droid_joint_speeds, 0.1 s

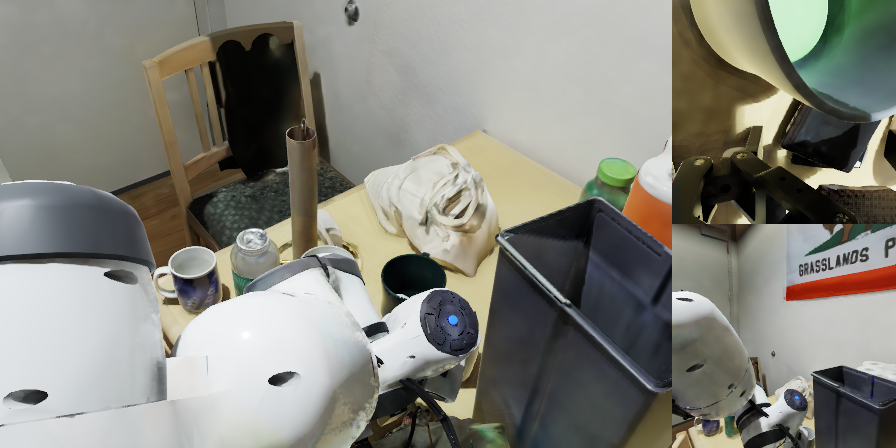R joints -61 51 48 -124 -17 153 0, 546 1 23, 5 49 -87, 14 86 49, 84. Camera 208 -417 782, 44 62 -65, 81 -58 0

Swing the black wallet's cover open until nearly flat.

[0.04, 0.01, 0.00, -0.03, -0.02, 0.11, 0.04, 0.00]
